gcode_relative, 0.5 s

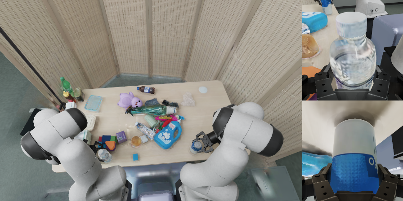R 248 -297 75, -27 79 -55, -95 -32 0, 62. L 200 316 86, -18 -91 -38, -98 20 -1, 55. Camera -85 -1 1151, 55 0 -83, -2 -100 -2

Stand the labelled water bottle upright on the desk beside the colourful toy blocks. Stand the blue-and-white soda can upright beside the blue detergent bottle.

T1 G91 G1 X-0.8 Y-0.1 Z0.0 A0.2 B-0.1 C-0.1 S85.0
T2 G91 G1 X0.2 Y0.0 Z-0.1 A0.1 B0.2 C-0.1 S84.7
